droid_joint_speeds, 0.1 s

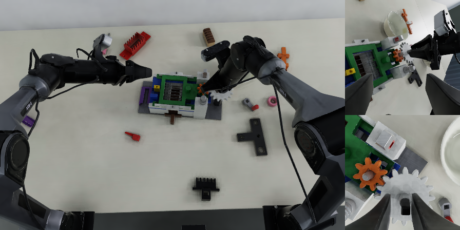R joints 22 110 -80 4 54 -8, 381 -140 122, 18 12 -98, 45 -89 -3, 23. L joints -3 101 -65 -75 60 56, 374 89 217, 24 -85 -48, -42 -53 74, 60. Camera -17 -1 830, 40 1 -92, -2 -100 -2

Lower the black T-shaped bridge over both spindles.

[-0.01, -0.17, -0.16, -0.01, 0.32, 0.01, 0.76, 0.00, 0.00, 0.00, 0.00, 0.00, 0.00, 0.40]
